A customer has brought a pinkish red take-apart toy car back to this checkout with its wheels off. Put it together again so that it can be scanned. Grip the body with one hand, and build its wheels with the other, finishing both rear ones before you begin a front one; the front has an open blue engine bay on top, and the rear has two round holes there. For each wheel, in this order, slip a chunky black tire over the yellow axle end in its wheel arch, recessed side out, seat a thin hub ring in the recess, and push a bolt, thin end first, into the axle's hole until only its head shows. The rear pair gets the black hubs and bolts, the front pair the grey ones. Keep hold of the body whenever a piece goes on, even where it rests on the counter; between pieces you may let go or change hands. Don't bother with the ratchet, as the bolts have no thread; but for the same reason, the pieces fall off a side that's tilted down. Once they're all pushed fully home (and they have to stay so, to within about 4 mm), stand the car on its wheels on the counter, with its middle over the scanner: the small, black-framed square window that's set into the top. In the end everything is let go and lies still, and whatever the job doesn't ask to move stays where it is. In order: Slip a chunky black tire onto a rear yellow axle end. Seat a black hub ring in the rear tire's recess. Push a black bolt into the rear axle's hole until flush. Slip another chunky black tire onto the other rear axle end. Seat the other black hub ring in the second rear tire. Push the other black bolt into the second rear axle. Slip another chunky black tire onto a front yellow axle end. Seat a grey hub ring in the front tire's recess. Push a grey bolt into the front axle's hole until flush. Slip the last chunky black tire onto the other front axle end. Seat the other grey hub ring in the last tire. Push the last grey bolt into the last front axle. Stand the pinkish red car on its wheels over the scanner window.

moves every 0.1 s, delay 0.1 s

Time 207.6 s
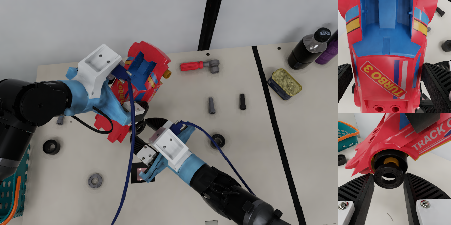C570 R482646289433545559565499576039 L476627306541581542575496434094

R514492498488502487490 L490502507502499503490
R502488500494500493490 L490502507502499503490
R492484503 L492502506502499503490
R491483504 L493501506
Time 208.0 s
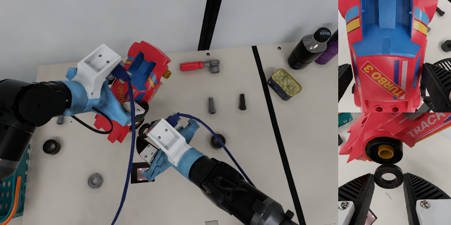C570 R484646288440560553566499575039 L475628307540581543576497435094

R494487503 L496501505
R497489501 L498500503
R497490501 L500500502
R497490501 L501500502
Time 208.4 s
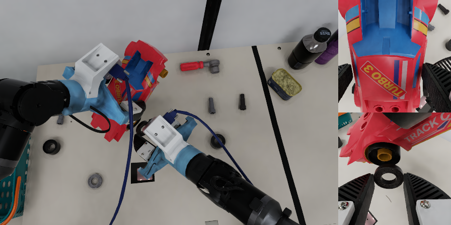C570 R483645289440559553566499575039 L474628307539581544576499435094

R497489501
R498490501
R499492501
R499494500
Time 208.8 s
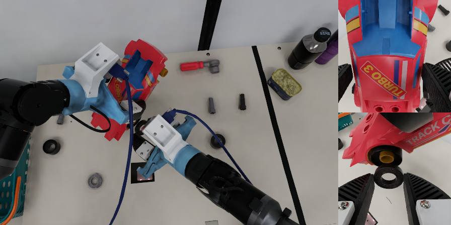C570 R483644289439559554566500575039 L474628308539581544576499435094

R500495500
R500496500
hold
hold
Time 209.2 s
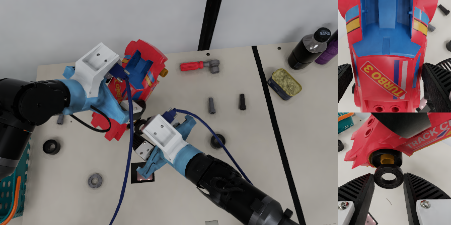C570 R483643289439558554566500575039 L474628308539581544576499435094

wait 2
R499500501499499500490
R497500501498499499490
R496500502
R496501502497500498490
